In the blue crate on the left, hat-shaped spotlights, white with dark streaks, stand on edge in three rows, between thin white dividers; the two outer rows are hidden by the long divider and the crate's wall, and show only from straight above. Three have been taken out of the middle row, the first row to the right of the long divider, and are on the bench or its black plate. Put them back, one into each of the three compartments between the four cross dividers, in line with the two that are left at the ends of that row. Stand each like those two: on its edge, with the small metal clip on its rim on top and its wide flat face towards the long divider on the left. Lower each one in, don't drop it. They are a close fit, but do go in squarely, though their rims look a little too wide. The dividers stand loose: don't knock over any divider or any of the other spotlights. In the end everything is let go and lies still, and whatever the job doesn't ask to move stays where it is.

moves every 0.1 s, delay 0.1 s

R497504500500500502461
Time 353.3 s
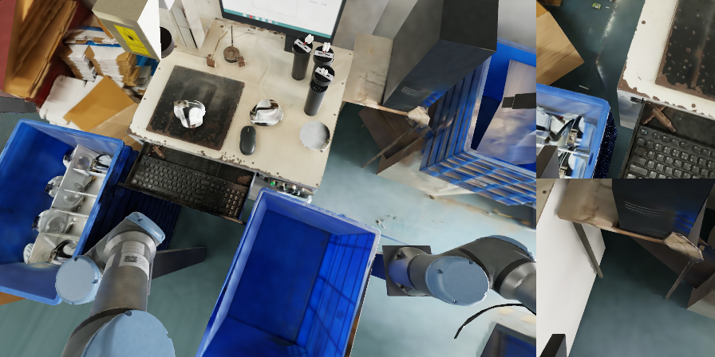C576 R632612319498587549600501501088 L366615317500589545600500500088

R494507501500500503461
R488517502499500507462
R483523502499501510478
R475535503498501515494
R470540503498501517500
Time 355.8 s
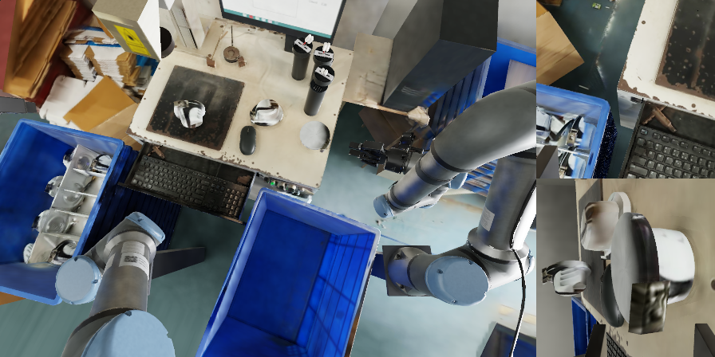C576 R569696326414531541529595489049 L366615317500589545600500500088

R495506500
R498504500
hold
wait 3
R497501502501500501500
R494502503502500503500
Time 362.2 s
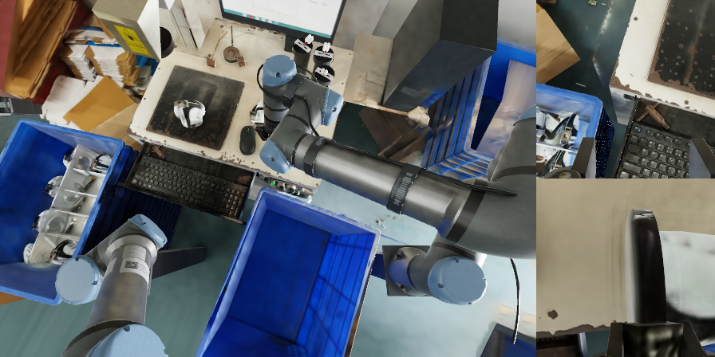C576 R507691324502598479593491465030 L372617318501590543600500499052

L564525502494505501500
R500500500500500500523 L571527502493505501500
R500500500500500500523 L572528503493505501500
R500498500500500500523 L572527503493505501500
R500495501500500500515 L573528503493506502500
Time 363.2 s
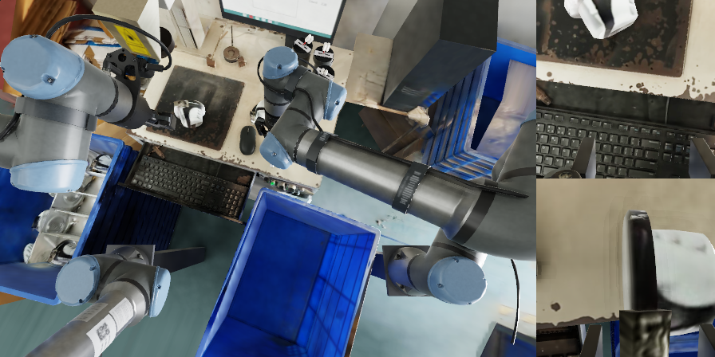C576 R508685325501598480594492466053 L436641320503597524598502482052

R542478502504493501500 L573526503493505502500
R557481500505491501535 L573527503494505502500
R563483500506490502535 L572527503493506501500
R568484499507488502534 L572527503493505501500
R569485498507488502521 L573527503493505501500
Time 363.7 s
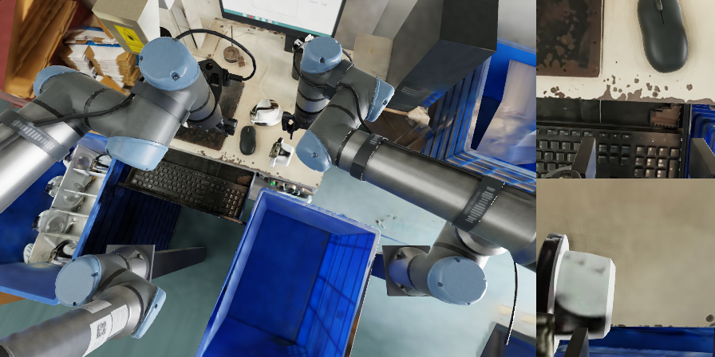C576 R530676325501599487598496478074 L469653321502599513596502473052

R567485499507488501508 L571530503494505501500
R566486498507489501500 L568532503494505501500
R556488499506490501500 L557531503494505501500
R547490499505492501500 L548528503495504501500
R531493500503495501500 L532520502496503501500
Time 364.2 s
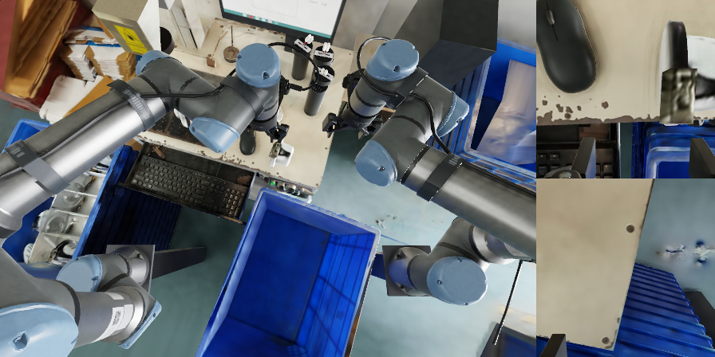C576 R559670325501600498600499496088 L499667323501600503594500466052

R522496499502497501500 L522515501
R510498499 L509507501
R505500499 L504504500
hold
hold
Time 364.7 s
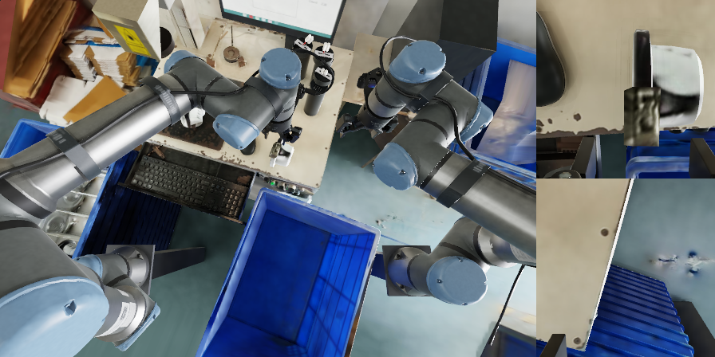C576 R566668324500600500600500500088 L506671323500600500593500464052

hold
L501506500
L501512500
L501527500
L502536499
L502541499499501500500
L502538499
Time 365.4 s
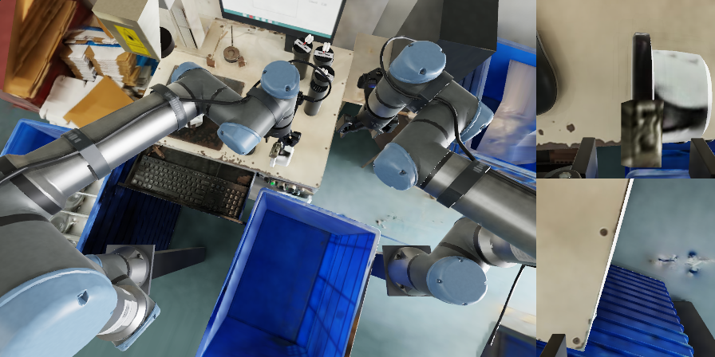C576 R566668324500600500600500500088 L507681323500600500593500464052

L500530500
L500523500
L499513500
L500509500
L499504500500500500460
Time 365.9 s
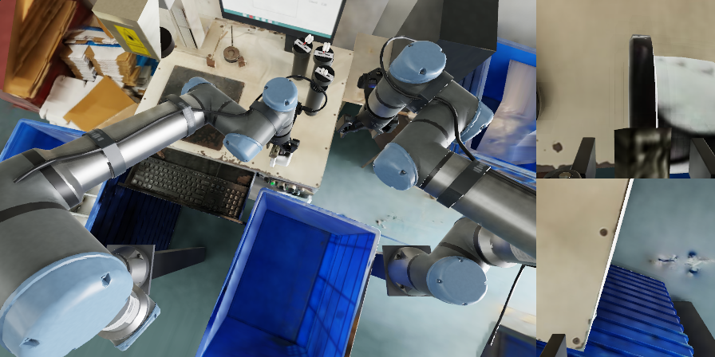C576 R566668324500600500600500500088 L507692323500600500593500463052

L500503500500500500460
L499501500500500500460
L500500500500500500464
L500500500500500500470
L500500500500500500470
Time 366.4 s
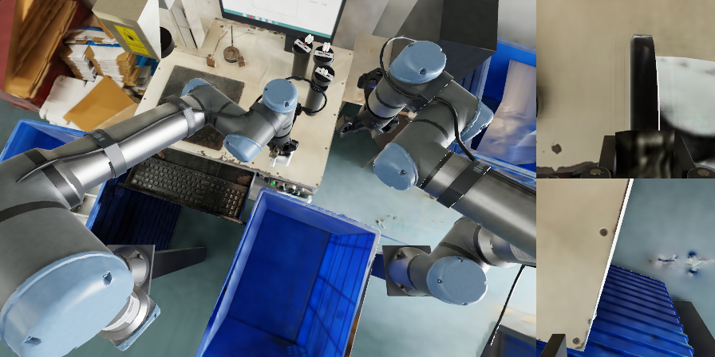C576 R566668324500600500600500500088 L507693323500600500593500463030

L500497500500500500470
L500493500
L498485500
L498477500
L487473498
L478472496
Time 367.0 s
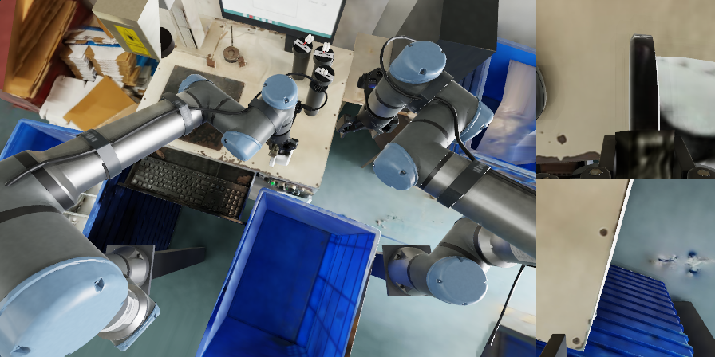C576 R566668324500600500600500500088 L506688323500600499593500463030

L460478491
L451483487500499500490
L437490484
L432492483501498500490
R495499502500497500500 L427495482
